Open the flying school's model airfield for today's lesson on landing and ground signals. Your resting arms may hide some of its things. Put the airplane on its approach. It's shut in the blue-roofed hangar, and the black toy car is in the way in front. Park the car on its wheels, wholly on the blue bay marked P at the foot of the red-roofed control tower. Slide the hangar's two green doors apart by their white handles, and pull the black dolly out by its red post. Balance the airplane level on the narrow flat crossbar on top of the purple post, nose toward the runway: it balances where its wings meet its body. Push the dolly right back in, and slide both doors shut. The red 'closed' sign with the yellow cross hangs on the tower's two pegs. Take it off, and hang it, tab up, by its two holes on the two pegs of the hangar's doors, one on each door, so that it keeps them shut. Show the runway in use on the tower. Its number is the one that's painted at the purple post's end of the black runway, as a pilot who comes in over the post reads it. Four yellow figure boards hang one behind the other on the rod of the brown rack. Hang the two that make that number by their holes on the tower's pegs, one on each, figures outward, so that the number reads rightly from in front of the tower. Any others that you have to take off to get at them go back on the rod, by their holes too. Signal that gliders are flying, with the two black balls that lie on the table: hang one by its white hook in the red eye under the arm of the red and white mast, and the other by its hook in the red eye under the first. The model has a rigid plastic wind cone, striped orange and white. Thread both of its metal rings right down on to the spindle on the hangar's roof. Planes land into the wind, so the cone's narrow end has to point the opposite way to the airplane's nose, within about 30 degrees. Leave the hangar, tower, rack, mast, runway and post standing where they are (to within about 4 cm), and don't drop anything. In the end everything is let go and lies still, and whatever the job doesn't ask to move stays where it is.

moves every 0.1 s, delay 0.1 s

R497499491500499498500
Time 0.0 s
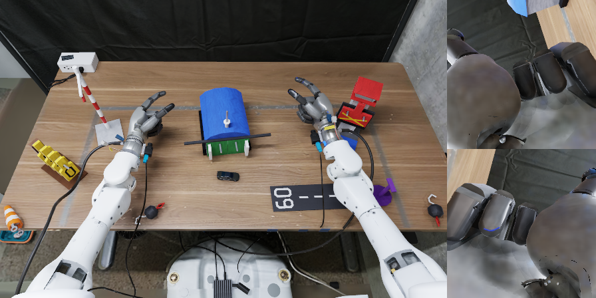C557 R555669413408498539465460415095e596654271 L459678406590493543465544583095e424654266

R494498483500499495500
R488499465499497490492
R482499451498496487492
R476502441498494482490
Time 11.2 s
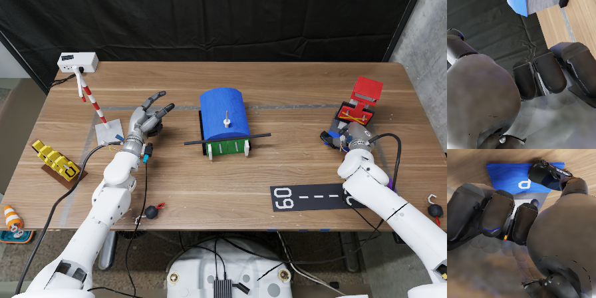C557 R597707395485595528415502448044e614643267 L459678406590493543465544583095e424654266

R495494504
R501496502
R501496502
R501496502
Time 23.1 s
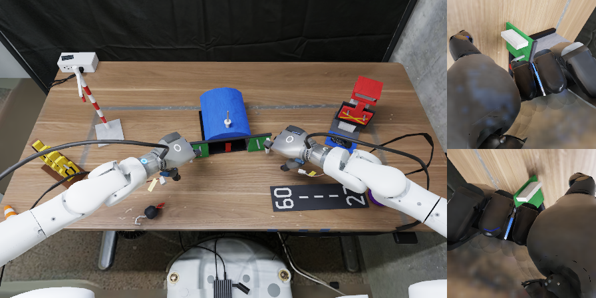C557 R544695368516590540555525420065e629623267 L473693359483592536558480579074e390619259

R493497494e498505495 L534475484518517515491e503511495
R493498497e497508495 L539479490519519514491
R494498497 L539484496519519514495
R495498498 L536499509518518514492
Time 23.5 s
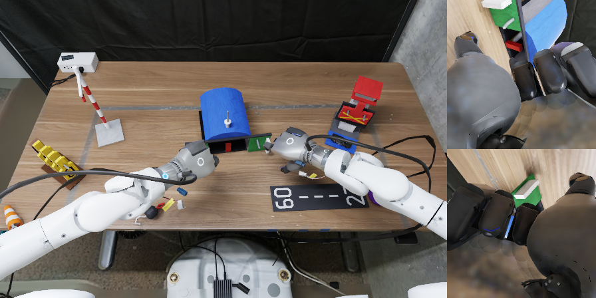C557 R544695367516590540555525420065e629623265 L485685355476575562580478557060e392622259

R494498498 L536509519518517513494
R495498499 L534524531518516513492
R496498499 L534533537517517514495
R498498500e497507496 L530533535514515512495
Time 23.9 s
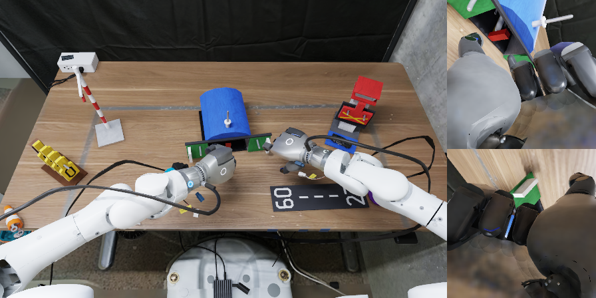C557 R543695366515591540555525421065e629623265 L497691364481550584594486530047e400634265

Re497508495 L526526531512512510500
L519516522509508507500
R502502499 L514510514506506504500
R501502499 L508503507503503501500
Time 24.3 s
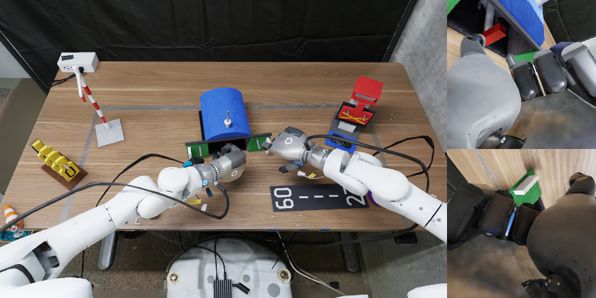C557 R543694366515590540556526421065e629625264 L505701375488535593599496514043e409641274

L504500502
L503498500
L503498500
L503498500
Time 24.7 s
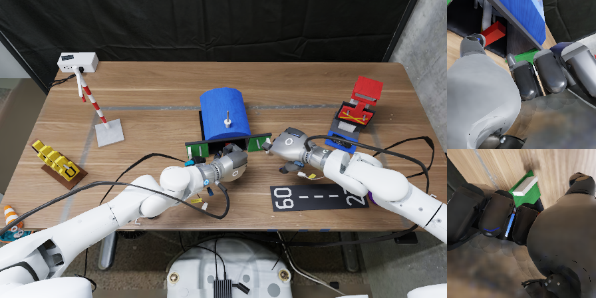C557 R543694366515591540556526421065e629625264 L505702376489533594599496513043e410641275

L503498500
L502498501
hold
hold
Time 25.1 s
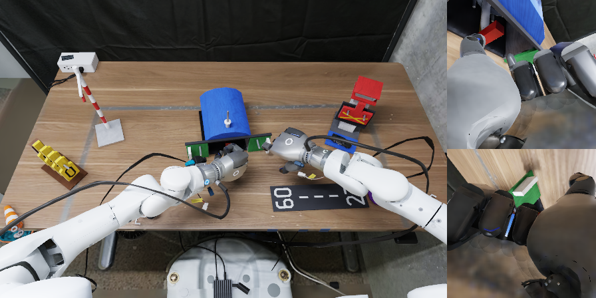C557 R543694366515591540556526421065e629625264 L506701377489533594599496512043e411642275

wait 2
L500502506
L499505511
L498507517
L498508521
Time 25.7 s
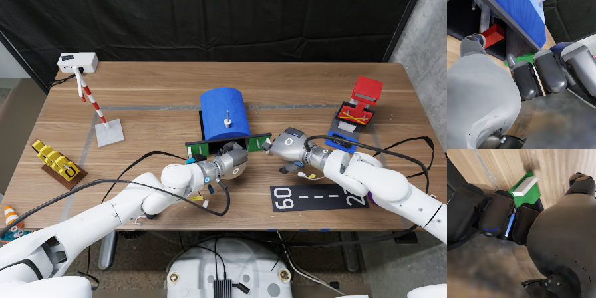C557 R543694366515591540556526421066e629625264 L506702379490533594599496512043e412642276

L498506519
L498504514
L499503507500500500460
L500502502500500501460
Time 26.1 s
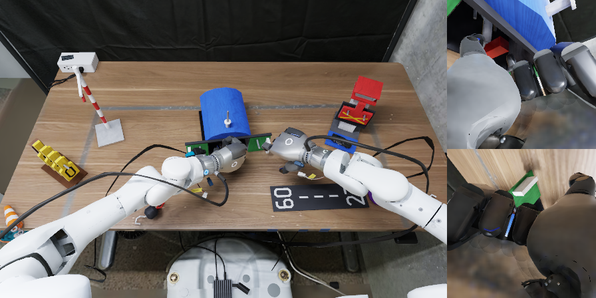C557 R543694366515591540556526421066e629625264 L505705386489533594599496513029e415642279

L500500500500500500488
L501500500500500500488
L500500500499500500488
L500500500
L500500500
hold
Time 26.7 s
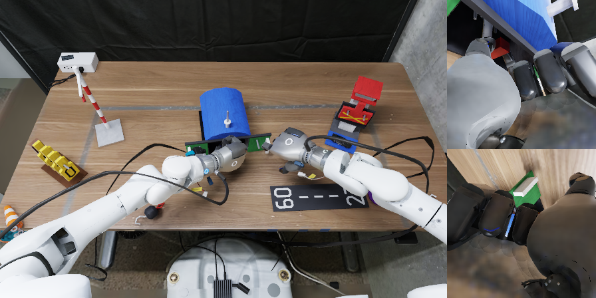C557 R543694366515591540556526421066e629625264 L505705386489533594599497513016e415642280

hold
L501500494
L502500487
L503500476
L504500468
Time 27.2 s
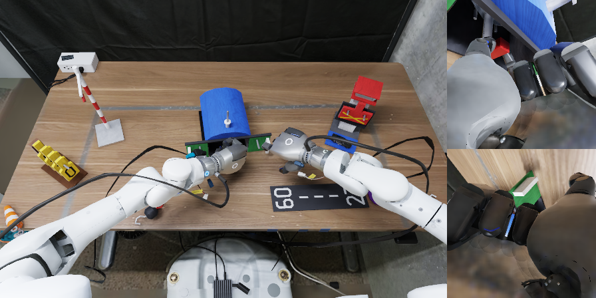C557 R543694366515591540556526421066e629625264 L506705382489534593599497513016e413642277

L504500463
L505500462
L505500462
L505500462
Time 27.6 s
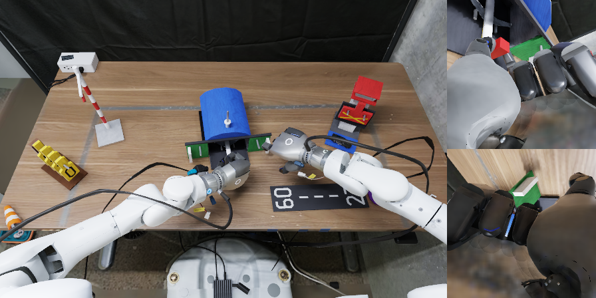C557 R543694366515591540556526421066e629625264 L508705368489534594599497513016e410642271

L505500461
L505500461
L504500464
L504500467
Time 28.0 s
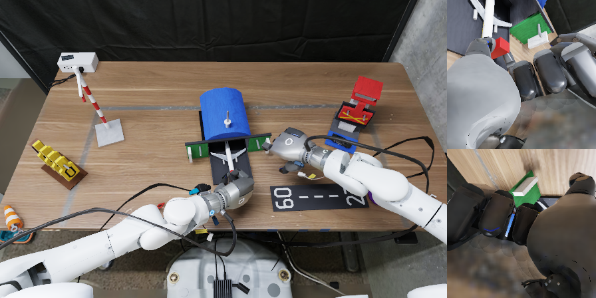C557 R543694366515591540556526421066e629625264 L510705354489534594599497513016e407642265

L503500476
L502500483
L501500491
L501500496
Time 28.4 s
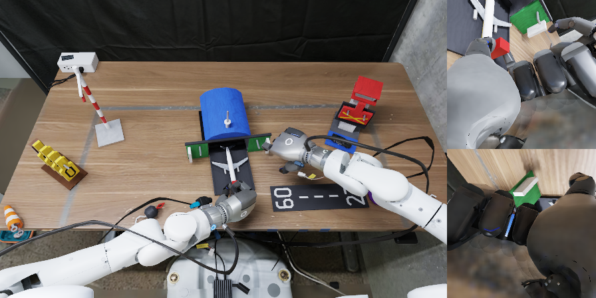C557 R543694366515591540556526421066e629625264 L510705348489534594599497513016e406642261

hold
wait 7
L500500499500500500528
L500500499500500500528
L500500500500500500520
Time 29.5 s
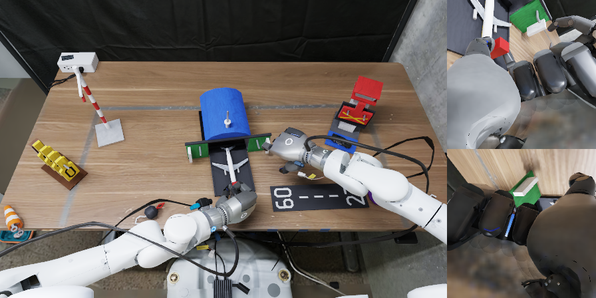C557 R543694366515591540556526421066e629625264 L511705347489534594599496513026e405642261

L499501501
L499501501
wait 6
L500492496
L500484491
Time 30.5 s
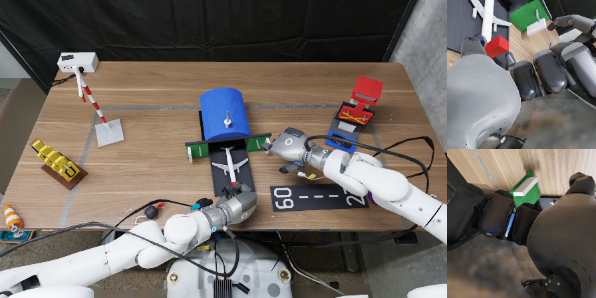C557 R543694366515591540556526421066e629625264 L511704346489534594599497513038e405642261

R496494499499496500500 L499477489500500499500
R492488499498492499500 L497476489498499498500
R486475501498486498495 L489477503495498495500
R480466500497481498495 L482479516492497493500
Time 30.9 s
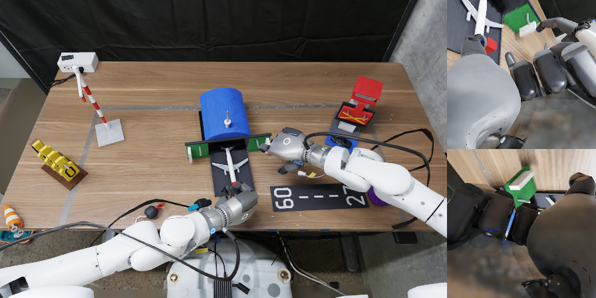C557 R539691363511592537565522427065e628624269 L510696343489538592599493514038e401637261

R475460502497476497492e489499539 L470476534489494491500
R472458503497474497494e482501550 L464471544487493488500
R471470505497475498493 L458467543486492487500
R473483505497475498495 L455467536485491486500
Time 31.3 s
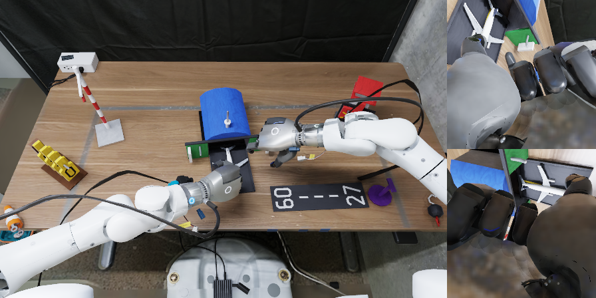C557 R530680361504594534585515449055e623624282 L500688353490556582596482524038e395627263

R473507502496475497492 L454466518484491485500
R473521502496476497495 L452466504483491485500
R473536499495477497493 L457472495485492488500
R473542498495477498495 L464479491488494491500
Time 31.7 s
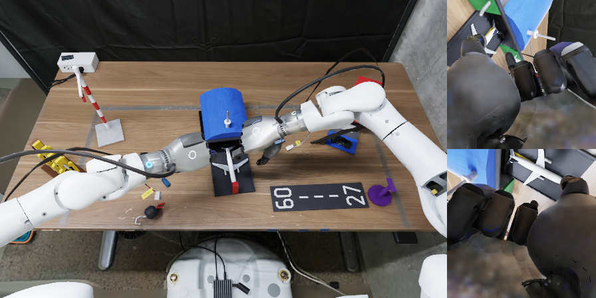C557 R520686360496596528598509482043e607625302 L483675357497576565586468541038e388609260

R477536498495481498495e453484540 L476487491491496494500
R479529498495484498500e459476536 L483492490492497495500
R489520502498489497500 L490498492495498497500
R494513502499493498500 L496502495
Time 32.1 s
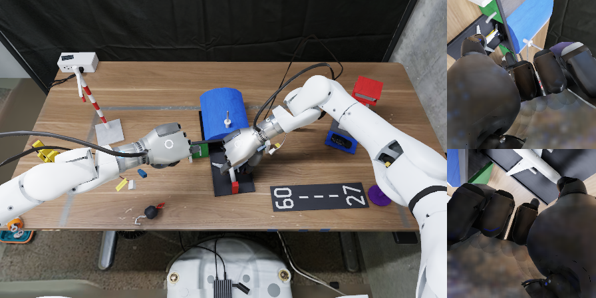C557 R511700357492598520600507507036e589621315 L474669355501583556580466549038e386601254

R498505502500497499500 L500503497e501515493
R500502502e498493504 Le501516494
R500499502e501494502
R502500502
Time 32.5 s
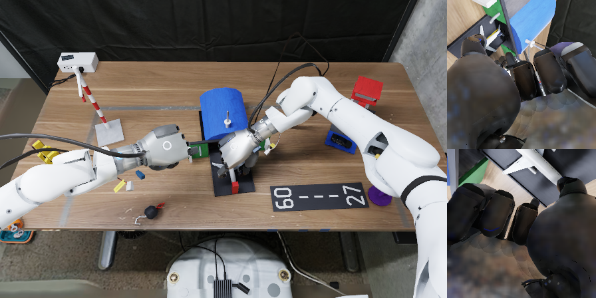C557 R509703357492598519599506511036e584618319 L474670354501583555580466550038e386604252

R502499502
R501499502
hold
hold
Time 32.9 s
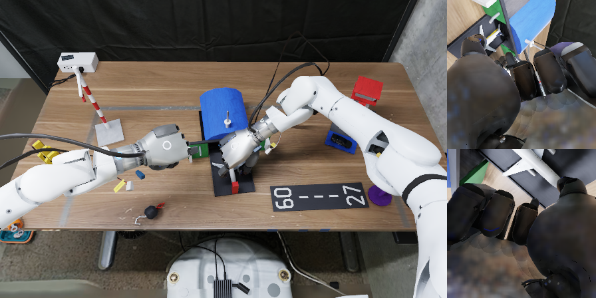C557 R510703358493598519599505511036e584618319 L474670354501584555580466550038e386604252

hold
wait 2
R499506502501499500500
R499513503
R499520504501499500500
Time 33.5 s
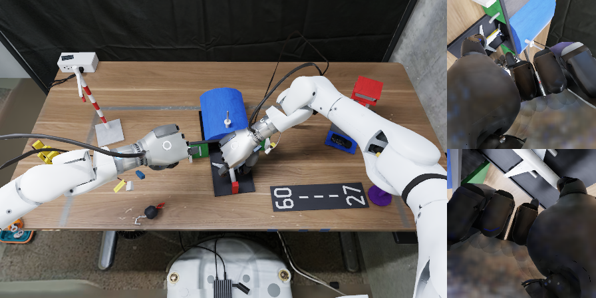C557 R509704359492598520599506512036e583618319 L474670354501584555580466550038e386605252

R499523505501498500500
R499520504e484496505
R499515503e487496505
R503508503501499499465
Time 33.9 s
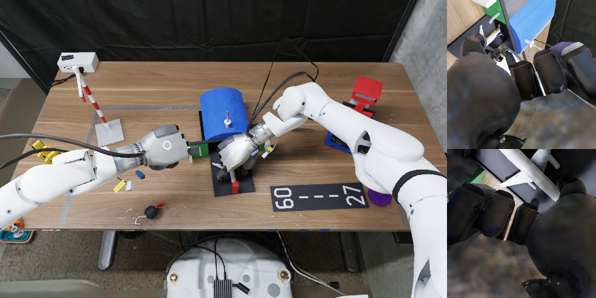C557 R508711360491597521599507513036e578618320 L474670354501584555580466550038e386605252

R503504501501500499465
R501501500500500500491
R500500499500500500491
R500501499500500500491
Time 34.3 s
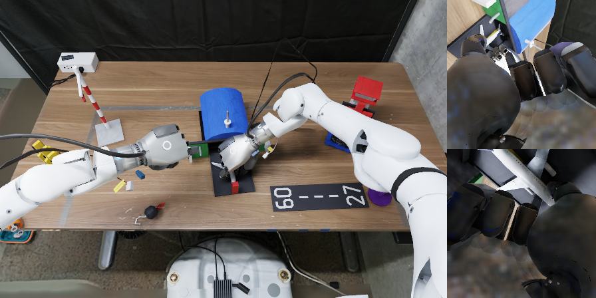C557 R509713361491597522599506514012e577617321 L474670354501584555580466550038e386605252

hold
hold
hold
hold
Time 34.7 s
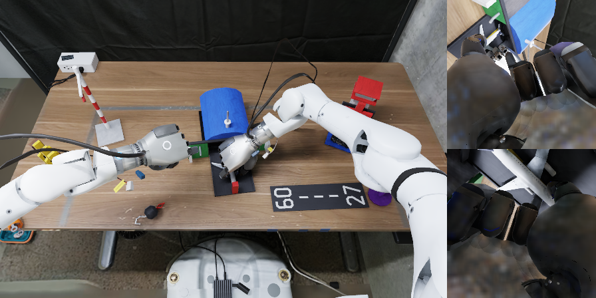C557 R509713361491597522599506514012e577617321 L474670354501584555580466550038e386605252

hold
R500495501 L505506496
R502490501500499500491 L509512492501499499500
R510488505501495500491 L521523484501497498508e507539482
R517488510502491500491 L528532478501496497508e513553475
R517488506500494499491 L538538470500495495511
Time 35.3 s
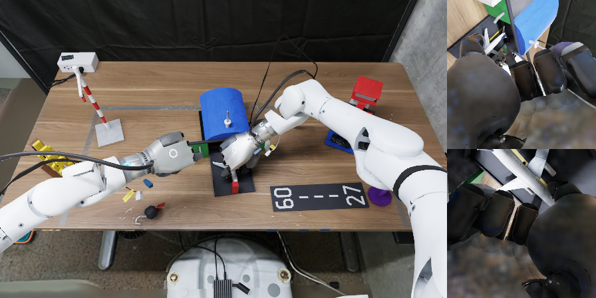C557 R511710361489597521598507518012e577615321 L478676351499582557578465551043e388613248

R512487500497498499491 L539540469501494495508
R510479487491503498491 L541542466500495495511
R511473479487506497491e512483504 L540543466499495495508
R510467476485507498491e515481503 L534537472500495496509
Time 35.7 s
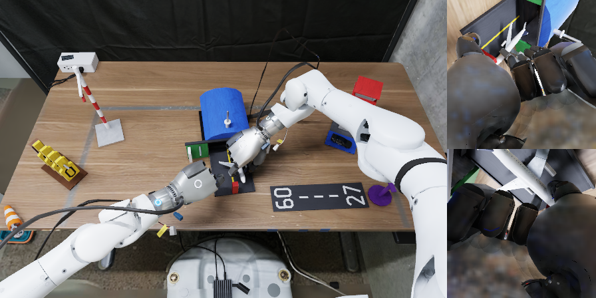C557 R515704358491599512598507518012e578611323 L492692341498580560573460556055e396632239

R516469476486506497491 L529532475500496496506
R522476475488507503491 L521522482499497497505
R525482475491509509491 L515515487
R536491470493512515491e566501469 L507506495
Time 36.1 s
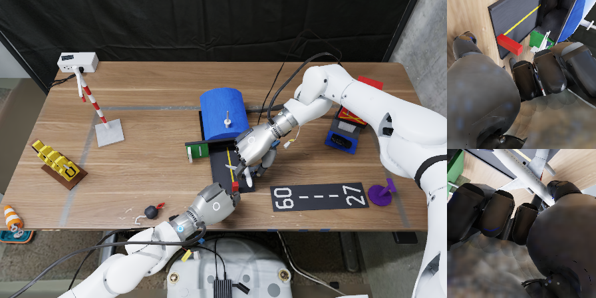C557 R521692348489599495599511506012e588607321 L501703333498580560568457559063e405642232

R542494464494513520491e570503457 L502502498
R552496462494516518491
R551494464494519517491
R553489473495525514491
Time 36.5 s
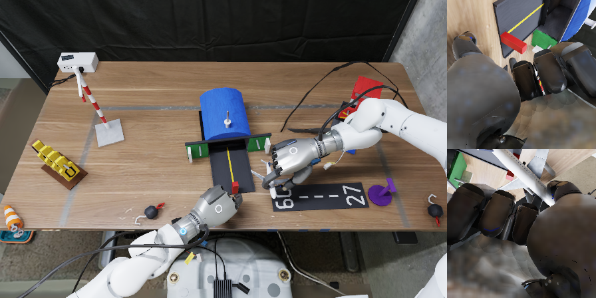C557 R538688337462592492592536484012e614608304 L502704333498580560568457560063e406643231

R555487479495528509491
R556485486495530503491
R553484491495531500491
R553484494494528501491
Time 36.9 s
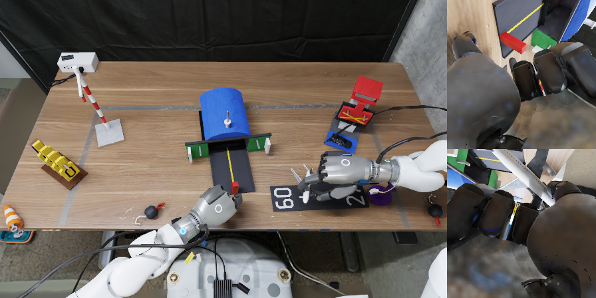C557 R563681332451587506570543443012e632602279 L502704333498580560568457560063e406643231

R530490494497518498491
R537483501496520501491e501456486
R536482502498518501491e501462485
R533486500498516500491e501470485
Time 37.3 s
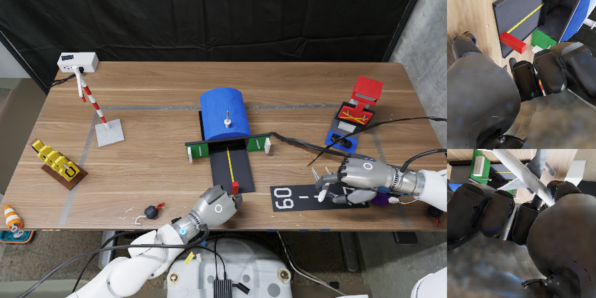C557 R569680331452587509561541432012e635593272 L502704333498580560568457560063e406643231

R526490498499512500491e501477486
R519492498499509500491e501484489
R511495499500505500491e500490493
R504496502
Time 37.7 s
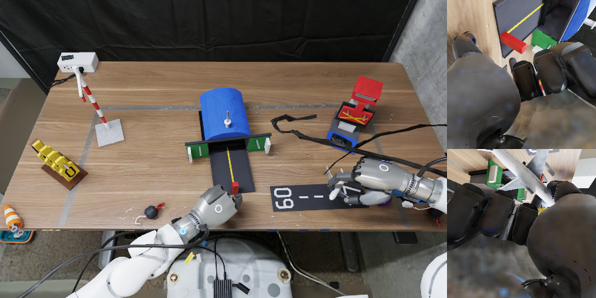C557 R575678330453587512554539426012e635588270 L502704333498580560568457560063e406643231

R500497503
R500498501
hold
hold
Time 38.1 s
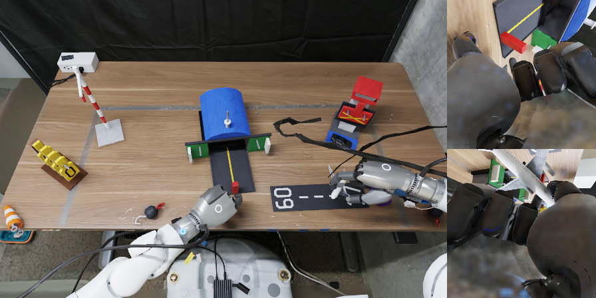C557 R576677331453587513554540426012e635587269 L502704333498580560568457560063e406643231

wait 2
R500500500e500500500
R500501501e500500500
R500501502e500501501
R500501503e500501502
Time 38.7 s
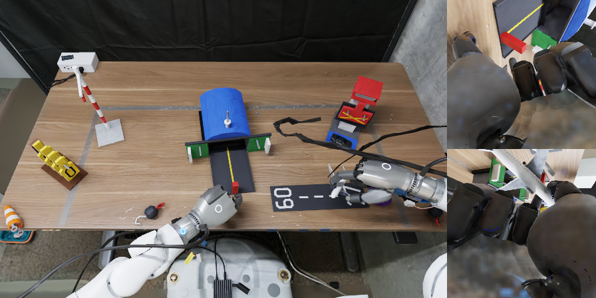C557 R576677331453587513554540426012e635588269 L502704333498580560568457560063e406643231

R499502503500500499491e500501502
R499502504e500502503
R498502505500499499491e500503504
R497502506e500504505
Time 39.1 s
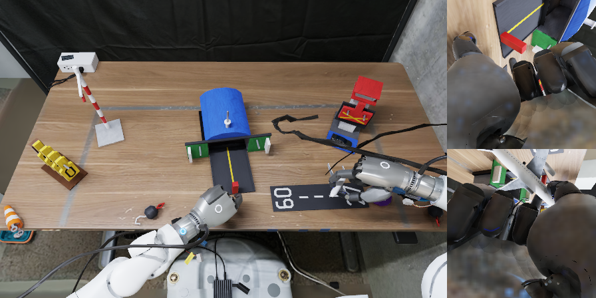C557 R576678333454588513554540426012e635588270 L502704333498580560568457560063e406643231

R497503506e500504506
R496503506499499500491e499505506
R496504506e499506506
R496504507500499499491e499506505
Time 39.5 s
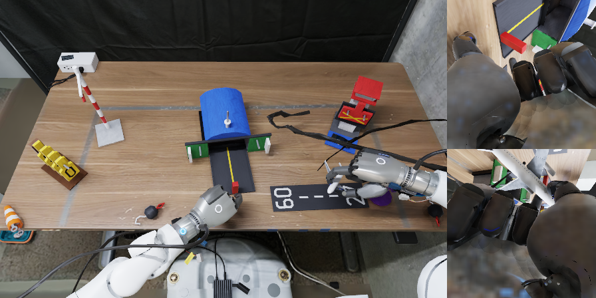C557 R574678336454588512555539427012e635590272 L502704333498580560568457560063e406643231

R495506506e499507505
R493505507e499508505
R492505506499499500491e499510505
R492505505e499511505
